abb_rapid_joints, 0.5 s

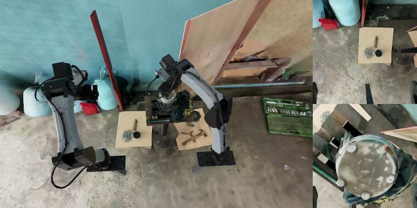R joints 35 118 121 -79 0 -10, 363 -54 207, 20 14 -97, 71 -71 4, 97. L joints 13 78 99 -85 7 11, 274 352 319, 45 -2 -89, 0 -100 2, 98. Camera -149 41 993, 47 -3 -88, -5 -100 0
T_ROB_R: MoveAbsJ [35.3,117.6,120.8,-78.6,0.0,-10.1], vmax, fine, tool0;
T_ROB_R: g_MoveTo 96.9;
T_ROB_L: MoveAbsJ [12.8,77.9,98.9,-85.2,6.7,10.7], vmax, fine, tool0;
T_ROB_L: g_MoveTo 98.2;

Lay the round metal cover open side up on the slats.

T_ROB_R: MoveAbsJ [34.4,120.7,121.8,-79.9,-0.7,-10.3], vmax, fine, tool0;
T_ROB_R: g_MoveTo 97.9;
